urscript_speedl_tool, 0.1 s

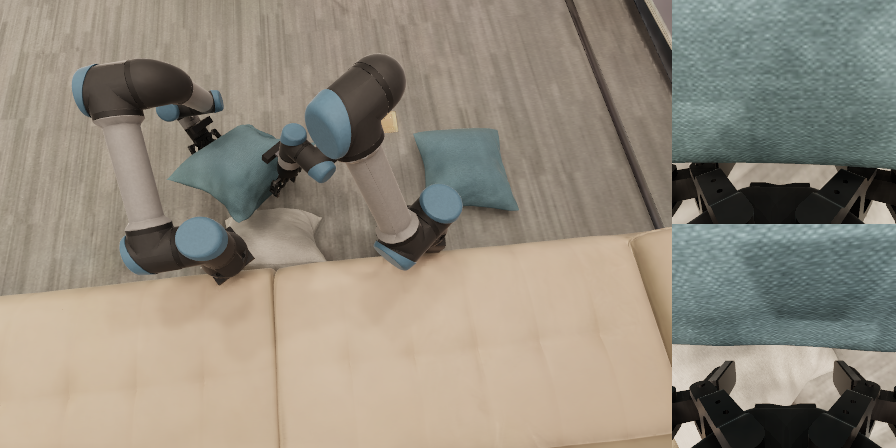R -189 1198 519, -22 96 -18, 58 28 77, 85. L -500 1319 705, 43 70 -57, -57 -28 -77, 85. Camera 1534, 0 95 30, 100 0 0

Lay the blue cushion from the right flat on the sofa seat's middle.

speedl(in_tool([-0.038, -0.002, -0.028, -0.04, 0.00, 0.04]), a=5) # right
rq_move(0) # right
speedl(in_tool([0.046, -0.019, 0.009, 0.01, 0.00, 0.06]), a=5) # left
rq_move(0) # left
